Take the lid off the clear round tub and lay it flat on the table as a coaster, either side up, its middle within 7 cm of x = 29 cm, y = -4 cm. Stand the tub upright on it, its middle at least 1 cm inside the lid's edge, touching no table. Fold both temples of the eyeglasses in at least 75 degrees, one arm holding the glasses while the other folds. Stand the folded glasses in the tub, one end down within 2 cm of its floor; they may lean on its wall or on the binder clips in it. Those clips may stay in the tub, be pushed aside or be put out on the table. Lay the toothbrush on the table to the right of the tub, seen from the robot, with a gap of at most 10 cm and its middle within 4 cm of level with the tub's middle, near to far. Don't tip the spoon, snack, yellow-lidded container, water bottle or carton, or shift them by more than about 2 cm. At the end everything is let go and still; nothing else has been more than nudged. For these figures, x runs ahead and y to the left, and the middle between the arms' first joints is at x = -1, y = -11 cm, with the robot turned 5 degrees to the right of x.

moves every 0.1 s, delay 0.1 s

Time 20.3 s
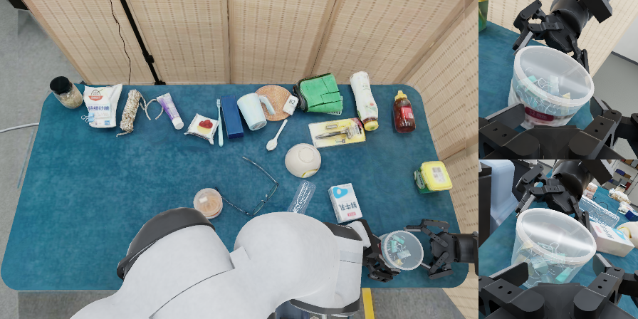C568 R614701264408538508493463592084e607582230 L604701258592539491507463408085e485585243

R513499497 L489497507
R511497498 L490495504
R508496499 L493494500
R510496500 L491493501
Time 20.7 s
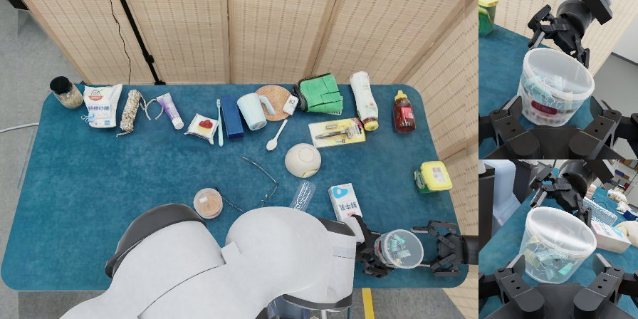C568 R618700263408538508493462592084e609584229 L601700261592539491507462408085e483583244

R511491499 L490489501
R511487499 L489488499
R507490500 L493491498
R503496500 L497496499
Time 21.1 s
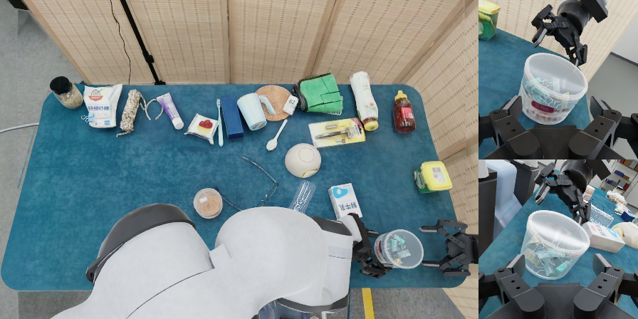C568 R622696263408538508493462592084e610584228 L597696261592539491507463408085e480579243

R499502499
R499502499 L500502500
hold
hold
